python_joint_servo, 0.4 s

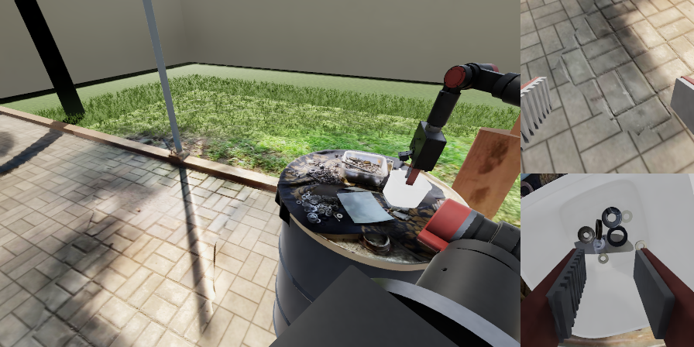R joints 94 31 -105 -69 123 92 -51, 237 -754 87, 1 0 -100, 44 -90 0, 29. L joints -89 -97 87 -56 36 7 -27, 548 406 -423, 74 3 -67, 1 -100 -3, 70. Torso joints 506. Base. Head -40 33. Camera 91 -31 483, 64 -53 -56, -63 -77 1
right.servo_j([1.639, 0.544, -1.827, -1.209, 2.140, 1.608, -0.890])
right.gripper.move(0.029)
left.servo_j([-1.545, -1.697, 1.524, -0.972, 0.626, 0.124, -0.475])
left.gripper.move(0.070)
torso.move(0.506)
base.move(0.000, 0.000, 0.000)
head.move(-0.699, 0.577)

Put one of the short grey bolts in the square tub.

right.servo_j([1.595, 0.587, -1.770, -1.168, 2.178, 1.647, -0.896])
right.gripper.move(0.028)
head.move(-0.696, 0.575)
